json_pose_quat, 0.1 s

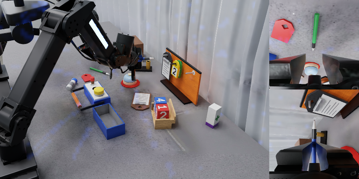R 542 41 133, 77 51 -39, -18 -41 -89, 9. L 429 255 75, 26 -43 -87, 85 53 -1, 32. Camera 23 -833 611, 41 74 -53, 87 -49 0
{"right": {"position": [0.542, 0.041, 0.133], "rotation": [0.452, -0.776, 0.302, -0.320], "gripper": 0.009}, "left": {"position": [0.429, 0.255, 0.075], "rotation": [0.223, 0.470, 0.844, -0.129], "gripper": 0.032}}

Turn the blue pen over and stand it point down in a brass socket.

{"right": {"position": [0.545, 0.053, 0.131], "rotation": [0.475, -0.765, 0.343, -0.268], "gripper": 0.000}, "left": {"position": [0.417, 0.279, 0.049], "rotation": [0.219, 0.497, 0.828, -0.137], "gripper": 0.034}}
